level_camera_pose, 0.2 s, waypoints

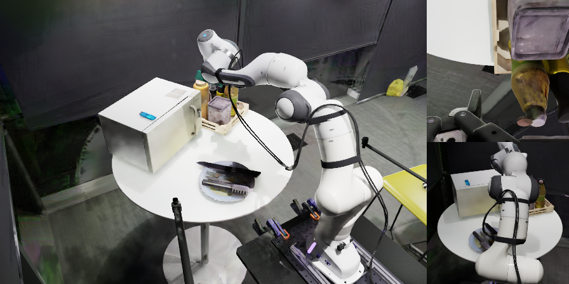R 55 738 1375, 24 87 44, -85 -3 53, 89. Camera 1031, 0 63 78, 100 0 0
R514685594524587544415497553089

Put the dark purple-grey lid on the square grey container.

done
